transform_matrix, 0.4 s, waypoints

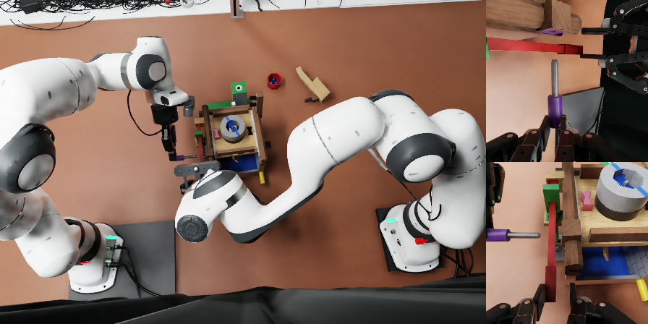R 159 135 179, 59 0 -81, 4 -100 3, 33. L 235 237 197, -71 -2 -70, -70 -5 71, 16. Camera -165 28 1171, 35 -1 -94, -6 -100 -1
right matrix: 0.808 0.045 0.588 0.159 0.056 -0.998 -0.001 0.135 0.587 0.034 -0.809 0.179; gripper: 0.033
left matrix: 0.047 -0.702 -0.711 0.235 -0.999 -0.045 -0.021 0.237 -0.017 0.711 -0.703 0.197; gripper: 0.016

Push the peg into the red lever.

right matrix: 0.804 0.057 0.592 0.167 0.055 -0.998 0.021 0.145 0.592 0.016 -0.805 0.161; gripper: 0.032
left matrix: 0.045 -0.704 -0.709 0.235 -0.999 -0.044 -0.020 0.237 -0.017 0.709 -0.705 0.197; gripper: 0.000
